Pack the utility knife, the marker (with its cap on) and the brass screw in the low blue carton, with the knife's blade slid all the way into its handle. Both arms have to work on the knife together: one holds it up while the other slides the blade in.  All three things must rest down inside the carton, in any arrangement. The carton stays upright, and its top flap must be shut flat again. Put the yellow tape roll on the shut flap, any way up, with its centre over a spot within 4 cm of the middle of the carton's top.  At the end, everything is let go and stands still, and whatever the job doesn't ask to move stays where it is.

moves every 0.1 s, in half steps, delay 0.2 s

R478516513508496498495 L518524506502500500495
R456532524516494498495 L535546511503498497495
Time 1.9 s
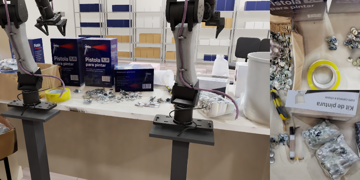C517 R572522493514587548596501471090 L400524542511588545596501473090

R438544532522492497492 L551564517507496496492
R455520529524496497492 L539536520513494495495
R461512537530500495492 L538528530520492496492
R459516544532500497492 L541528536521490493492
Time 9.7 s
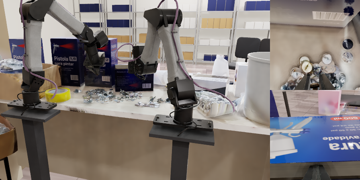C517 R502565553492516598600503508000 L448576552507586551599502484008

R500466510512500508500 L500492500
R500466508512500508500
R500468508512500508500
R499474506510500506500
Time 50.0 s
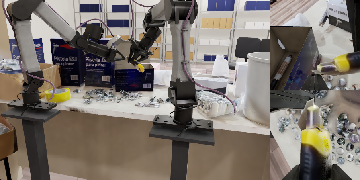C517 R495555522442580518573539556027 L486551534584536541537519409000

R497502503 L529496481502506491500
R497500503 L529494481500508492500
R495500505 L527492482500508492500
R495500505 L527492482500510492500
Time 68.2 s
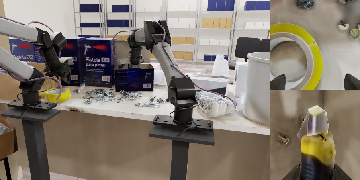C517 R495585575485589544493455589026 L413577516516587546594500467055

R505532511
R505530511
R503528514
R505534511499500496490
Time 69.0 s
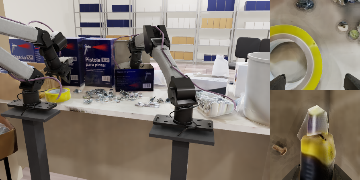C517 R495591577485589543493455589026 L413577516516587546594500467055

R507518505499500496518
R507518505499500496518
R507518505499500496513
R507522503
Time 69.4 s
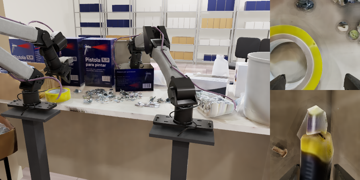C517 R495591577485589544492455589042 L413577516516587546594500467055

R508522500
R508518498
R506508501
R504500501
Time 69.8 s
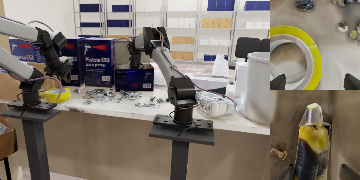C517 R495594577485589543492456589043 L413577517516587547594500467055

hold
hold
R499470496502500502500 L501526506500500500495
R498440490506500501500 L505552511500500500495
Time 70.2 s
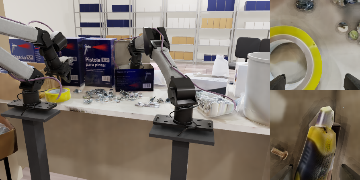C517 R495594577486589543492456589043 L413577517516587547594500467055

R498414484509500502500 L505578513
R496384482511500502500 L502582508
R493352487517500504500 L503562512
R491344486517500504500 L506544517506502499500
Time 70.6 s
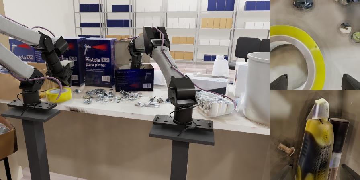C517 R497592575488590542491457590043 L414586518515588544594500467050

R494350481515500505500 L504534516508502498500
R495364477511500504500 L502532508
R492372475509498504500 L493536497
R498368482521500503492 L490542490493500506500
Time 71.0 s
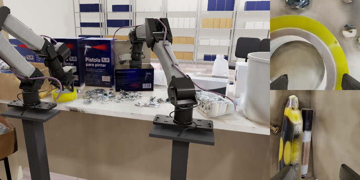C517 R497574575487586549493450586043 L416589522519586548594499466050

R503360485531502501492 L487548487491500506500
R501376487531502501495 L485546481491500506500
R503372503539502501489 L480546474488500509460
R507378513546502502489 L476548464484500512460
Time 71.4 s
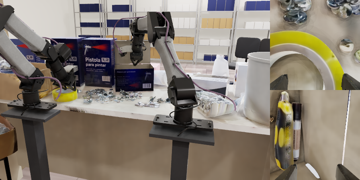C517 R499561574488582556493443582036 L418589525521583552594497466050

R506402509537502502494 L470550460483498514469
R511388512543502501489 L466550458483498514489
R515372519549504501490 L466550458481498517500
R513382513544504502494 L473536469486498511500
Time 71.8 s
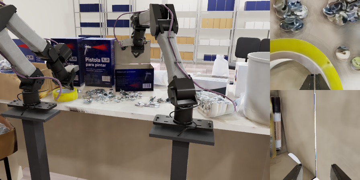C517 R501552576489573567494432573021 L418592524522583551594497465000

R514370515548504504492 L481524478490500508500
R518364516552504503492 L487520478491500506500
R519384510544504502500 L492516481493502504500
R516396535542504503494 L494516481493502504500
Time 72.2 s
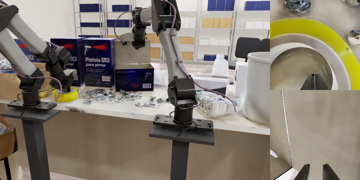C517 R502541578490561579494420560006 L416594523518585549594499467000

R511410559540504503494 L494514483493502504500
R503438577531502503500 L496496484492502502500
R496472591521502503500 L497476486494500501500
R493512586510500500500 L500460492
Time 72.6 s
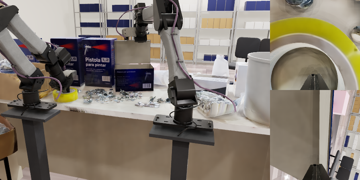C517 R505530586492546588495411546000 L415595522516586548594501467000

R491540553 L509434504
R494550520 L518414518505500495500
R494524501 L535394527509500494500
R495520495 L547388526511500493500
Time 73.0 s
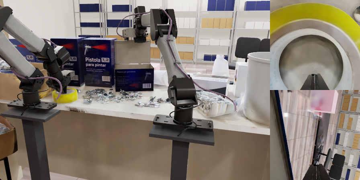C517 R504534597493541591495409541000 L413591518513590542594502467000

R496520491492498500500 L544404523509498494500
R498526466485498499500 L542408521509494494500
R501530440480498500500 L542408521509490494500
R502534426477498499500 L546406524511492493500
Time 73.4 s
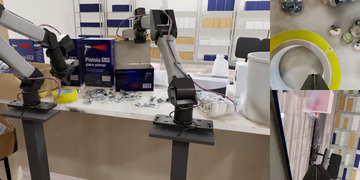C517 R504534598492538592496408538000 L419579518515590541593501463000

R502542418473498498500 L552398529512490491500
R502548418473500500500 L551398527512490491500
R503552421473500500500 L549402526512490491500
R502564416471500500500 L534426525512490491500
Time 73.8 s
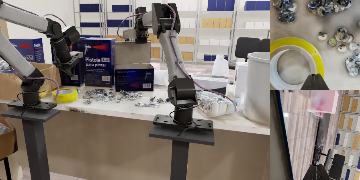C517 R506537587493546589494411546000 L426566519515590541593502462000

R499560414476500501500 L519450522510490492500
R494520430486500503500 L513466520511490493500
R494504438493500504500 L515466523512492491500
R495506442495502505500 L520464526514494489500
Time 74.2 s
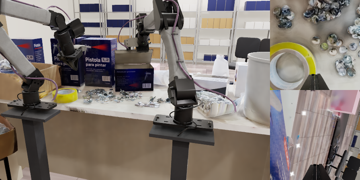C517 R508551577494560580492420559000 L427563519513591540593503464000

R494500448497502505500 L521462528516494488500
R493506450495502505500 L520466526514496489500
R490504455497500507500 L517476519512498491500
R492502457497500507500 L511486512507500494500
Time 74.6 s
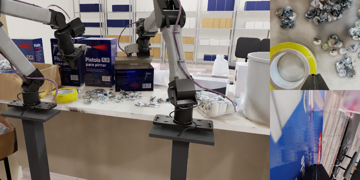C517 R509559569495566575491425565000 L428560521514589543594502466000

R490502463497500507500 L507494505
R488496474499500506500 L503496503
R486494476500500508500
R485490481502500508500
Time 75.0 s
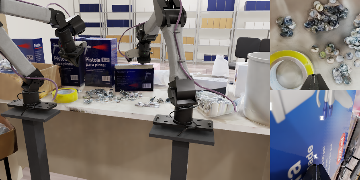C517 R510566564496571571491429570000 L430559522515588546594501467000

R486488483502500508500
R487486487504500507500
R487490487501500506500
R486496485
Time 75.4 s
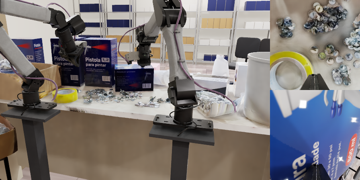C517 R510568563496572570492430571000 L430559522516587546594501467000

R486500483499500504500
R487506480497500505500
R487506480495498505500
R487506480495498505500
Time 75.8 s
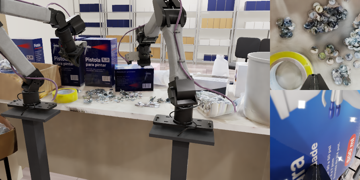C517 R510568563496571571492429570000 L430559522516587546594501467000

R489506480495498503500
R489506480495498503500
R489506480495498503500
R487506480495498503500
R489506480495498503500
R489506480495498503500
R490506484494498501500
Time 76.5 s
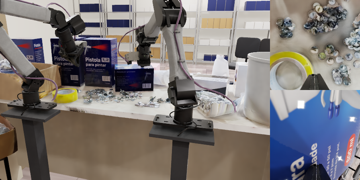C517 R509568562496570571493429570000 L430558522516587546594501466000

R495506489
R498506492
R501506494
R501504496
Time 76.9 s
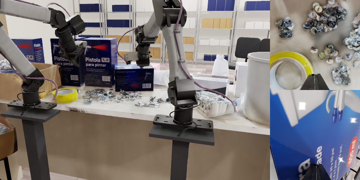C517 R508568561495571570493430571000 L430559522516587546594500466000

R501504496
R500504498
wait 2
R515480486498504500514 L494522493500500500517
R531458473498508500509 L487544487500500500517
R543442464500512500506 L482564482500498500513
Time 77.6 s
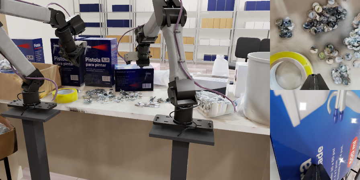C517 R508568561495572570493430571002 L430558522516587546594500466004

R561446460504516499518 L479574480498498500517
R570442466513518501520 L484572483500498500517
R583442469517520502512 L487570487502498498509
R564444492519516502500 L492550494
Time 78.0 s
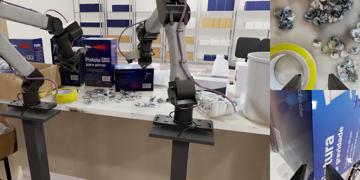C517 R513566549497578563495437578027 L426568518515588545594501466033

R560444495521516501521 L495550495502498498517
R561446490521516501521 L495554495503498497517
R575448477520518500511 L487570489502498500508
R558442495523514501500 L490552490
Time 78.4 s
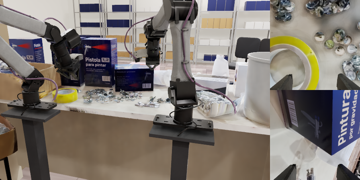C517 R523565542501579562499438579048 L425575517516588546594501466050

R559440497525514501521 L499550504
R561446490522514499521 L507556515
R573450477520514500512 L504576518
R558448495520512500500 L503558512
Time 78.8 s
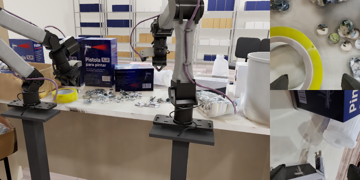C517 R533562534506578562505438578068 L424585516516587546594501466050

R558446493522510497522 L503536514
R561452488520510496522 L507518515506500492500
R572456474518512496512 L505522511505500495500
R559452489520510496500 L497528503
